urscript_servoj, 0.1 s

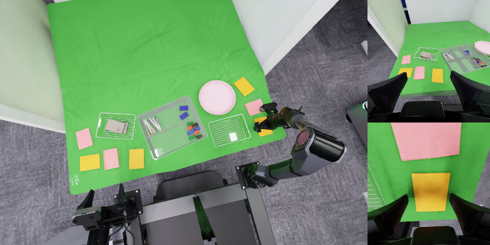R joints -38 105 -43 -1 31 -38, 207 -472 15, 0 0 -100, 0 -100 0, 94. L joints -1 -1 -27 -1 64 1, 108 298 252, 86 -3 -52, -5 -100 -3, 100. Camera 142 -2 884, 22 -6 -97, -24 -97 0
servoj([-0.6604, 1.8295, -0.7484, -0.0204, 0.5441, -0.6591]) # right
rq_move(14) # right
servoj([-0.0160, -0.0154, -0.4702, -0.0139, 1.1129, 0.0131]) # left
rq_move(0) # left

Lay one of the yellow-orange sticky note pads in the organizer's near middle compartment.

servoj([-0.6579, 1.8434, -0.7459, -0.0302, 0.5267, -0.6412]) # right
rq_move(13) # right
